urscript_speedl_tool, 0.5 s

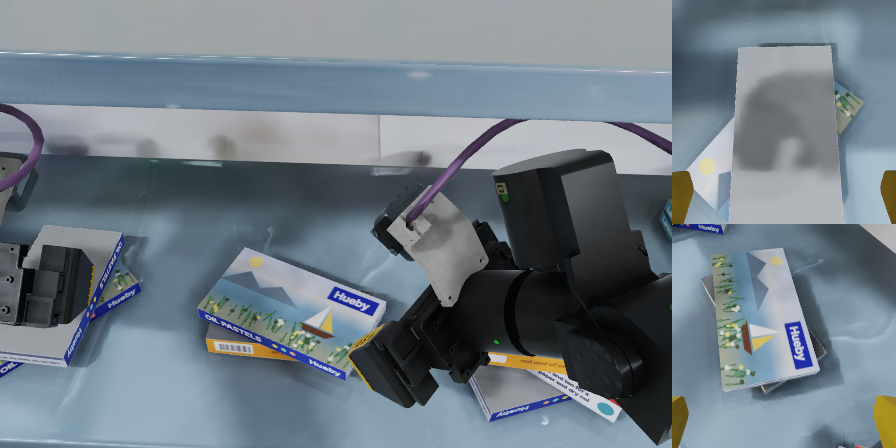R 55 453 348, -57 63 53, 63 -8 77, 93. L -277 465 391, 7 77 64, 99 2 -13, 93. Camera 558, 0 72 70, 100 0 0

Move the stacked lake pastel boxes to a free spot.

speedl(in_tool([0.031, -0.031, 0.135, 0.29, -0.21, -0.10]), a=5) # right
rq_move(0) # right
speedl(in_tool([0.000, 0.000, 0.029, 0.02, -0.04, 0.04]), a=5) # left
rq_move(0) # left
